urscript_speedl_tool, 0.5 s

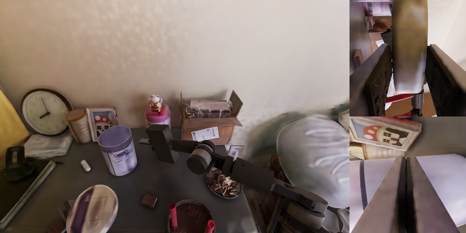R -140 466 491, -83 33 46, 29 94 -16, 0. L -266 489 140, 45 -22 87, -9 -98 -20, 24. Base. Camera 583, 0 56 83, 100 0 0

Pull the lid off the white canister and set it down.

speedl(in_tool([0.000, 0.000, 0.000, 0.00, 0.00, 0.00]), a=5) # right
rq_move(255) # right
speedl(in_tool([-0.025, -0.022, 0.008, 0.03, 0.04, 0.01]), a=5) # left
rq_move(255) # left
set_base([0.000, 0.000, 0.000])
